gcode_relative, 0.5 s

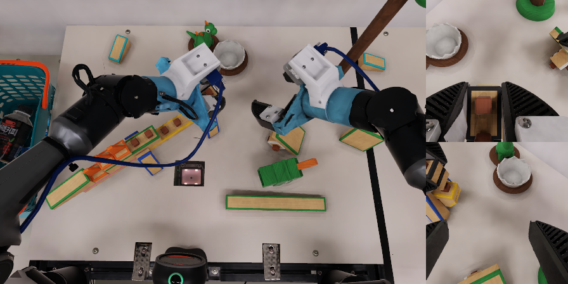R 383 -141 143, 49 51 -71, 72 -70 -1, 82. L 388 -16 121, 39 -53 -75, -81 -58 -1, 31. Camera 117 -22 690, 28 1 -96, 1 -100 0

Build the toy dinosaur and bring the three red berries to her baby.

T1 G91 G1 X0.0 Y0.0 Z0.0 A0.0 B0.0 C0.0 S83.5
T2 G91 G1 X1.5 Y-0.9 Z-5.5 A0.0 B0.0 C0.0 S0.0
